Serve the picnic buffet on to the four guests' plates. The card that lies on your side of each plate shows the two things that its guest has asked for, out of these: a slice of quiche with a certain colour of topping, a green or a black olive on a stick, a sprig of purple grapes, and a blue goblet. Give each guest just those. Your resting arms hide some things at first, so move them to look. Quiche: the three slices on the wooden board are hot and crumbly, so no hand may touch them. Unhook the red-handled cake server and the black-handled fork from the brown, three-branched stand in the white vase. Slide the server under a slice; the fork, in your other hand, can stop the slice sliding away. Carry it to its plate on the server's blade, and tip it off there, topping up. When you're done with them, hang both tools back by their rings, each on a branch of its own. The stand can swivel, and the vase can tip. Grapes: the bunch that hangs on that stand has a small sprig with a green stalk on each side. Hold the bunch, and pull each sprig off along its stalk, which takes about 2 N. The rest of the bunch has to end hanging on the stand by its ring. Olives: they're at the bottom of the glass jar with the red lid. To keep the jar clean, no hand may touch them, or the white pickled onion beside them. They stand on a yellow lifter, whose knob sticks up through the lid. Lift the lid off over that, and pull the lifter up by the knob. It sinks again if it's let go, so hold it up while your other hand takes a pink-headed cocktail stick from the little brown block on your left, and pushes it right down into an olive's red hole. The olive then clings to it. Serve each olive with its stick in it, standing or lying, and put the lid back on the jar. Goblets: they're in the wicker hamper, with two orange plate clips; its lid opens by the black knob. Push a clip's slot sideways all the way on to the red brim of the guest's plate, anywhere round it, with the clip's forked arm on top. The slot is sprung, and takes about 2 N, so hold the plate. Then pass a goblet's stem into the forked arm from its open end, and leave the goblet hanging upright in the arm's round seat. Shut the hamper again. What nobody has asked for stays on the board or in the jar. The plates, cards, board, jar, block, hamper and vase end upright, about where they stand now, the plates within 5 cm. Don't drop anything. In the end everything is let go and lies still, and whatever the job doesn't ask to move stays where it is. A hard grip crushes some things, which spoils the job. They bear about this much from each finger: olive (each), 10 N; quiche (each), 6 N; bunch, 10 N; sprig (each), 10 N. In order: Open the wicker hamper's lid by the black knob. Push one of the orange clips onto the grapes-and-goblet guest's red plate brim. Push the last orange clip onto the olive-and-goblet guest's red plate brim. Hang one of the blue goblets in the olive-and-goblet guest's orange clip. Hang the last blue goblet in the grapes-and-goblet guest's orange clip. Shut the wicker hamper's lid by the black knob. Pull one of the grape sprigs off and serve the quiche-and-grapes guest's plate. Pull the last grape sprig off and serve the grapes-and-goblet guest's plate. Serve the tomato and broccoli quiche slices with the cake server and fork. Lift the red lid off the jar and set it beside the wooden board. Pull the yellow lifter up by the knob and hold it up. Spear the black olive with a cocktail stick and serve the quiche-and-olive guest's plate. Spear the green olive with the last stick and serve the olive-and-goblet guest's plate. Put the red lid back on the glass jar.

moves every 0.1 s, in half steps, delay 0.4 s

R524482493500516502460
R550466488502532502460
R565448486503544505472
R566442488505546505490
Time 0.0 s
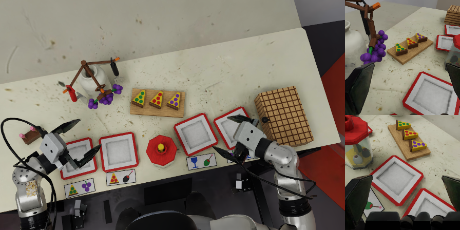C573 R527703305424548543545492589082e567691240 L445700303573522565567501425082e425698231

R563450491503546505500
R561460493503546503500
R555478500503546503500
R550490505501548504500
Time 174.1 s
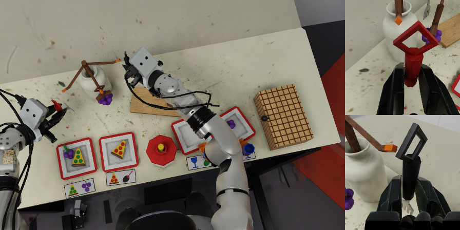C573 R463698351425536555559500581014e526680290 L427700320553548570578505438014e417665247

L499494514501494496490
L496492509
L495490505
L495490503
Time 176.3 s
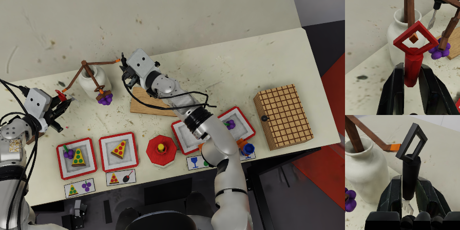C573 R461700351424536554558501581014e524681290 L429701327552546572581500441014e419667252

R484510497 L508508512
R486508497 L508508512
R488508497 L508508512
R488510497 L506510511
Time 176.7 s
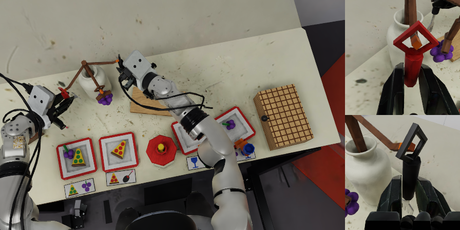C573 R458701350423535553558501582014e521681290 L430702329552546572581500441014e420668255

R488514497 L506512511
R490516498 L506514510
R492514498 L505514507
R494508499 L502512502
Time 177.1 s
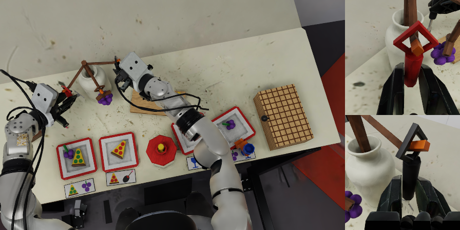C573 R456702349423535553557501582014e519681289 L432703330553546572581500441014e421669256

R498504500 L500510502
L498508500
L500508500
L500506498
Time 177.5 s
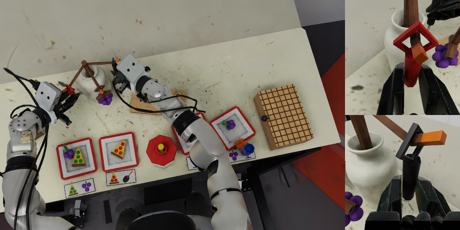C573 R454704349423535554558501582014e517682289 L433704332553546572580501441014e422670258

L500506498
L502506498
L502504500
hold
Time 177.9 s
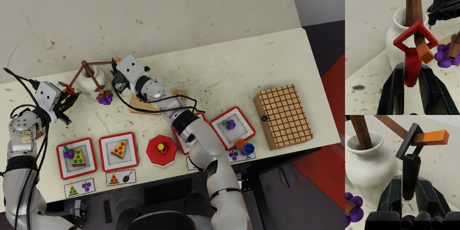C573 R454704349423535554558501582014e516681289 L432704332552546572581501441013e423670258

hold
hold
hold
hold
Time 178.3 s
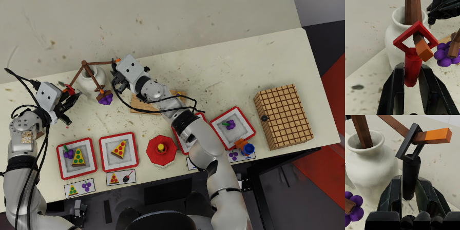C573 R454705349423535553557501582014e516682289 L433705332552546572580501441013e423671258

R500500500500500500517 L500500500500500500517
R500500500500500500517 L500498500500500500517
R500500500500500500514 L500498500500500500514
hold
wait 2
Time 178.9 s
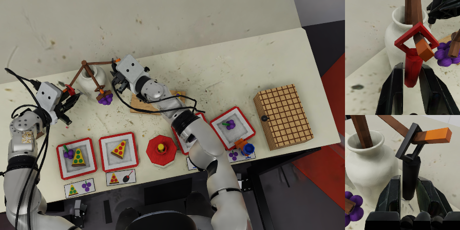C573 R454705349423535553557501582022e516681289 L433705332552546572581501441020e423671258

hold
R522490484500500500516 L484486478
R543480471500500500516 L467474454
R540478466500498500510 L471476455
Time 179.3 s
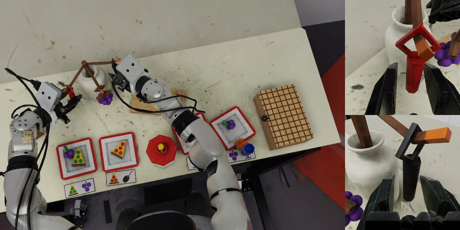C573 R454705349423535553557501582029e517682289 L433705332552546572581501441027e422670258

R530478455498492502500 L473492455498496498500
R539480453496492501500 L464502451501492496500
R553482454496494499500 L448502446501486496500
R550482448496492499500 L452504448503486497500
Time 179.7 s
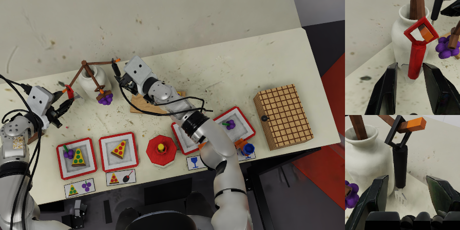C573 R460704348425536555558499581045e525683289 L427702328550547573582503442027e420668254

R552486448497490497500 L450508450505484497500
R556486449497490497500 L446514449505482497500
R536486465498492500500 L462506467505488497500
R539488462498492500500 L462504467504484499500
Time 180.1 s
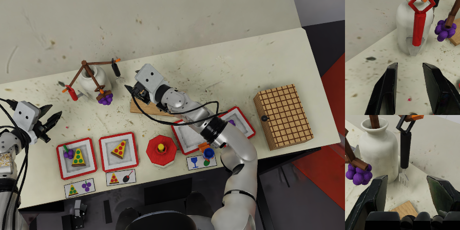C573 R468702340423539551555499584046e537684287 L420703318546548574584502446027e417666245

R549490455496490499500 L453510461502478498500
R562490450497490497500 L445516451500472498500
R552484442497488497500 L455512461502470498500
R547482437497488497500 L462508469502468498500
